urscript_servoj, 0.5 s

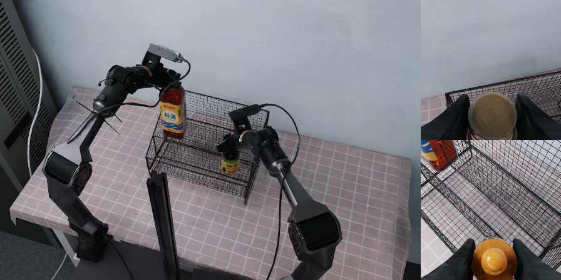R joints 35 84 -77 4 45 -5, 320 -36 275, 49 44 -76, 65 -76 -2, 30. L joints -15 84 -97 -5 51 1, 406 175 408, 80 -22 -56, -27 -96 1, 35. Camera -447 -192 1223, 61 18 -77, 28 -96 0
servoj([0.6063, 1.4594, -1.3517, 0.0669, 0.7861, -0.0802]) # right
rq_move(178) # right
servoj([-0.2630, 1.4597, -1.6948, -0.0827, 0.8882, 0.0198]) # left
rq_move(166) # left

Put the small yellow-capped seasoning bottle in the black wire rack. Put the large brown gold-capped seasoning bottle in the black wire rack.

servoj([0.5987, 1.4741, -1.1475, 0.0836, 0.5733, -0.1137]) # right
rq_move(255) # right
servoj([-0.2687, 1.3858, -1.3323, -0.1383, 0.5840, 0.0859]) # left
rq_move(254) # left
